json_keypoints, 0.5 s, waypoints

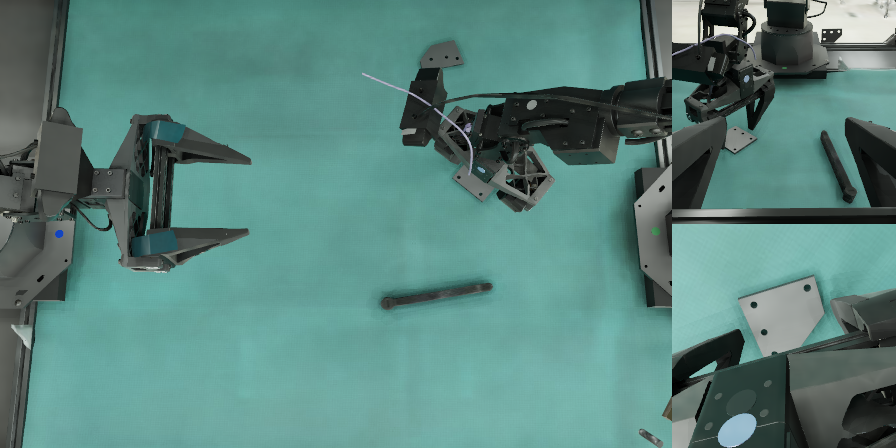R 85 -173 17, 1 -1 -100, 64 77 0, 64. L 0 118 240, -1 -100 -4, -100 1 1, 65. Camera -142 7 805, 20 2 -98, 1 -100 -2
{"right": {"points": [84.0, -172.0, 137.3, 57.7, -205.1, 17.4, 111.7, -140.2, 17.3]}, "left": {"points": [0.9, 237.5, 245.4, -42.6, 117.9, 240.7, 42.8, 117.4, 239.7]}}

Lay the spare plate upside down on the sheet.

{"right": {"points": [83.4, -172.9, 132.1, 56.3, -206.0, 12.1, 111.2, -140.6, 12.1]}, "left": {"points": [1.1, 237.3, 245.7, -42.6, 117.8, 240.9, 42.8, 117.1, 239.9]}}
